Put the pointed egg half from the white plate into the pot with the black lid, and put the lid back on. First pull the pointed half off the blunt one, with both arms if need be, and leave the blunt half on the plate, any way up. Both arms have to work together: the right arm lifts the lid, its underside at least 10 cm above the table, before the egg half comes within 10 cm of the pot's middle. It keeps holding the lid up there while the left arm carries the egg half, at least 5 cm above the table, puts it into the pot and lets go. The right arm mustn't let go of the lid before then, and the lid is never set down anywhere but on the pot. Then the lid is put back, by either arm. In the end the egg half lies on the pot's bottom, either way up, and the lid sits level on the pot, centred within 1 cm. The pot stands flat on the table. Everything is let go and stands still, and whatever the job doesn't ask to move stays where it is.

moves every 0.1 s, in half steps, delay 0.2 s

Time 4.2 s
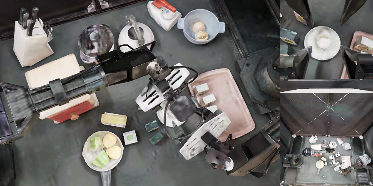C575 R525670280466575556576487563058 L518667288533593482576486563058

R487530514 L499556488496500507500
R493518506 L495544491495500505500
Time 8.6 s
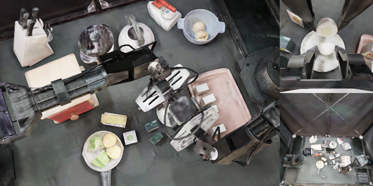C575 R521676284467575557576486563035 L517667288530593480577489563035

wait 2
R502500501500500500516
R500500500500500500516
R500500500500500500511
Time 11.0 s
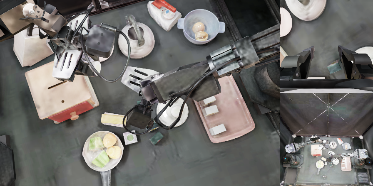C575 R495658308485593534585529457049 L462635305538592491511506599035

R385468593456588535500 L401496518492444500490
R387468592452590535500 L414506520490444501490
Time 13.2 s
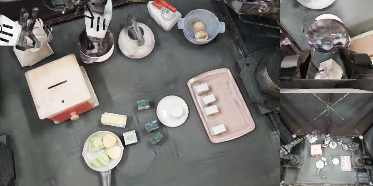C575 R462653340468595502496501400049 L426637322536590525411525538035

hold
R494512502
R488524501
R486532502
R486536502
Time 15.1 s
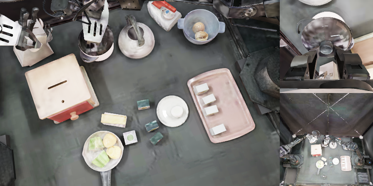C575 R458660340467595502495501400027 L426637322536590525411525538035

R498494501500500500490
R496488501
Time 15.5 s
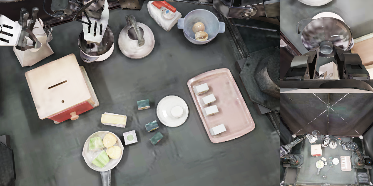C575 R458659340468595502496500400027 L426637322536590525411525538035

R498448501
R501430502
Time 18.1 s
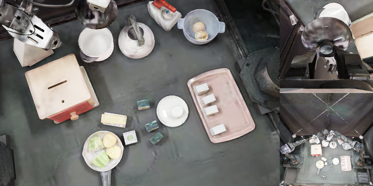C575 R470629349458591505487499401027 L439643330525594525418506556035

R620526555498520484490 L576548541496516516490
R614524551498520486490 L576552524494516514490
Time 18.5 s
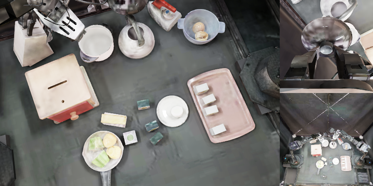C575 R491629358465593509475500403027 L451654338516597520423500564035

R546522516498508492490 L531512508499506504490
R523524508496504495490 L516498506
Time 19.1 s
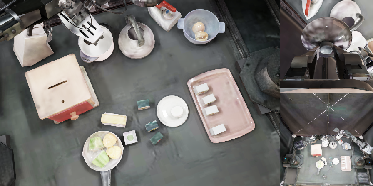C575 R499628362467594511470501405027 L457660338512598515426499567035

R507522502 L507488502
R502516501 L504490501
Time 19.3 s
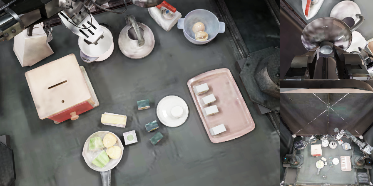C575 R500629362468594511469501405027 L457659339513598516426499568035

R501514502 L502492501
R500512500 L501492502
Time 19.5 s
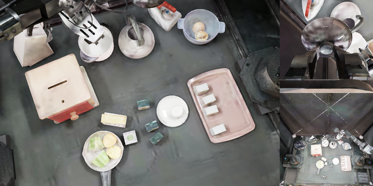C575 R500630362468594511469501405027 L458659339513598516426499568035

R500508500 L501494502
R500504500 L501494502
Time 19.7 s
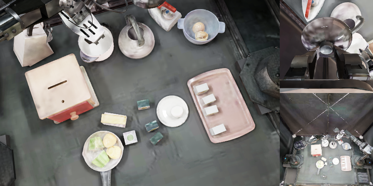C575 R500630362469594511469500405027 L458659339513598516426499568035

L500496500
L500496500
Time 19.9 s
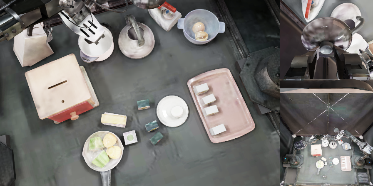C575 R500631362469595510469500405027 L458659339513598516426499568035

L500496500
L500496500
L500496500
L500496500
hold
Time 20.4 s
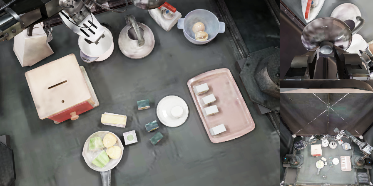C575 R500631362469595510469500405027 L458659339513598516426499568035

hold
hold
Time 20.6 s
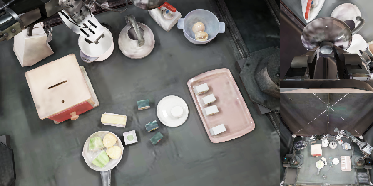C575 R500631362469595510469500405027 L458658339513598516426499568035

hold
L501514502
L504526505
L504548507
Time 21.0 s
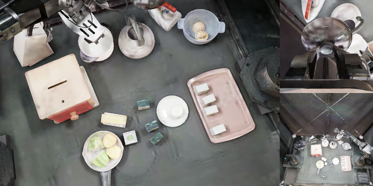C575 R500631362469595510469500405027 L458658339513598517426499568035

L504572505
L501584502
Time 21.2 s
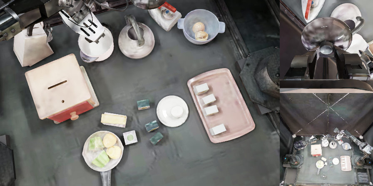C575 R500631362469595510469500405027 L459659340515597518426498567035

L498584499495500504490
L497572497495500504490
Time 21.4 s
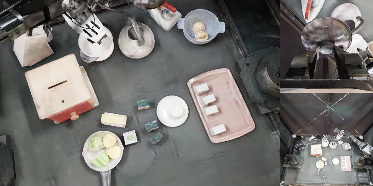C575 R500631362469595510469500405027 L460664341515597519426498567035

L495560495495500504490
L494544493
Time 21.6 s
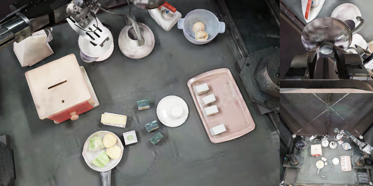C575 R500631362469595510469500405027 L460668342515597519426498567035

L491536492495500504490
L491530492495500504514
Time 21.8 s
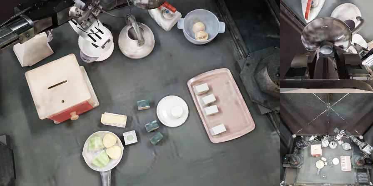C575 R500631362469595510469500405027 L460670342515597519426498567035

L490530493495500504513
L491530492495500504508
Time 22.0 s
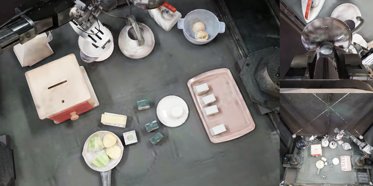C575 R500631362469595510469500405027 L461670342515597519426499567038

L490530493495500504500
L493520496
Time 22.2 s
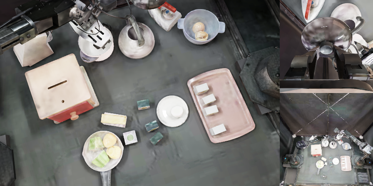C575 R500631362469595510469500405027 L460671341515597518426499567046

L495510497
L497498497
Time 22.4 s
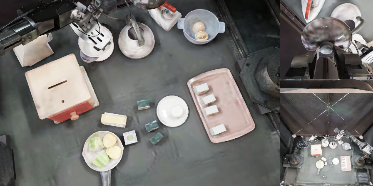C575 R500631362469595510469500405027 L460673341514597517426499567046

L498486499
L495464497
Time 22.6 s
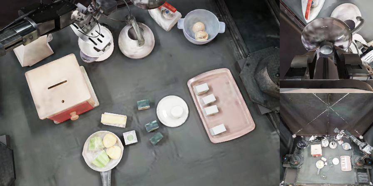C575 R500631362469595510469500405027 L460674340514598517426499567046

L495444497
L498422499
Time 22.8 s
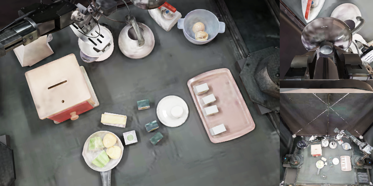C575 R500631362469595510469500405027 L459674340513598515426499567046

L498404501
R484504494500496500490 L502416506505500496500
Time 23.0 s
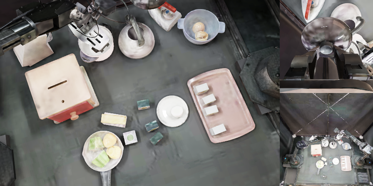C575 R500631362469595510469500405027 L458670338512598514426499567046

R468504488500494500490 L504434507505500496500
R437502474498488501490 L501436502507500496500
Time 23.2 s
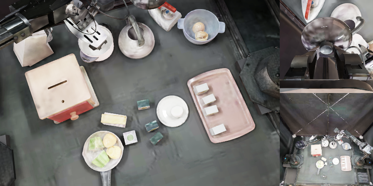C575 R500632362470595510469500405027 L458664338512598514426499568046

R412498461497484503490 L496426499509498493500
R390490448498482507490 L471406473515498485500
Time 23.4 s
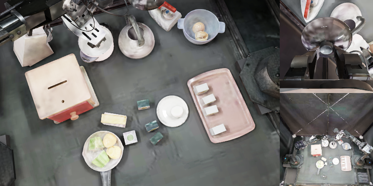C575 R497633361470595509471500404027 L458662338512598514426499568046

R378484443499482511490 L447402444519498480500
R371484441502480514490 L430406428523498477500
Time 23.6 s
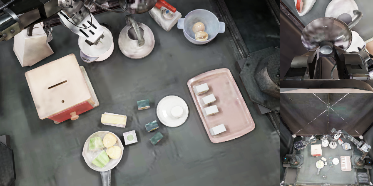C575 R488633358469595506476498403027 L456655336515597517426499567046

R368488438505480517490 L421420420523496477500
R383510438505480511490 L419444419523496479500
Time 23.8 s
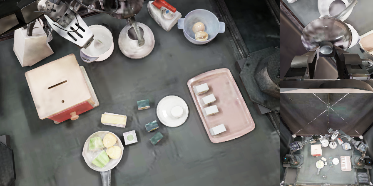C575 R477633353465594505481498402027 L451647330521595523426500568046

R396534434505480503490 L422456422523496479500
R435550446504484493490 L436468437520496482500
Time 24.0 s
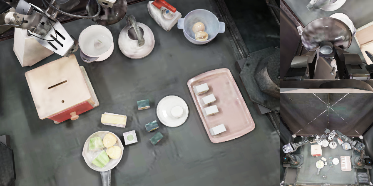C575 R466634348462592504487499401027 L444641322527591530426500567046

R469556457502488487490 L446478449518494484500
R491554476502494491490 L467492472510496491500
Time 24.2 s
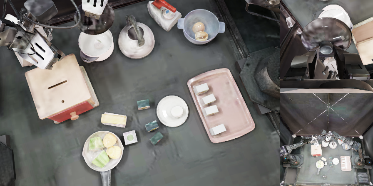C575 R460640343464593502493500400027 L438638316533587536425500566046

R497552488 L485500490
R498550494 L494504500
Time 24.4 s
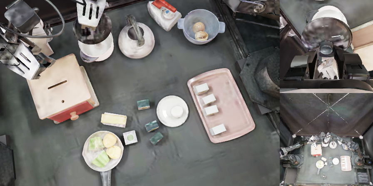C575 R459646341468595502495500400027 L434636312535584540424500565046

R498552492 L497504503
R500538492 L497504503
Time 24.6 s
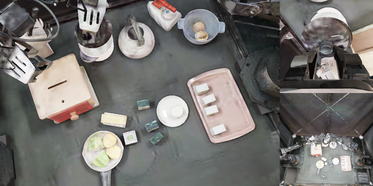C575 R459651341468595502495500400027 L434636312536584540424501565046

R498526492 L497502505
R498512492 L497502503
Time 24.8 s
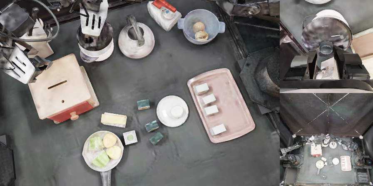C575 R459655341468595502494501400027 L434636312536584540424501565046

R498502492
R499496490
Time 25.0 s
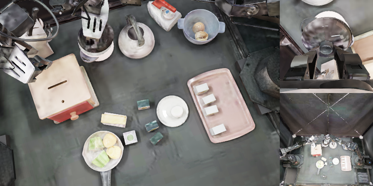C575 R459657341468595502494501400027 L434636312535584541424501565046

R499496490
R499494490
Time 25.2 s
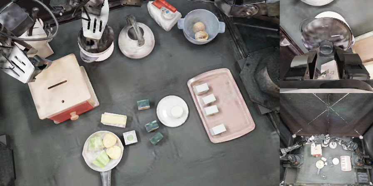C575 R459657341468595502494501400027 L433636312535584541424501565046

R498492492
R496492495
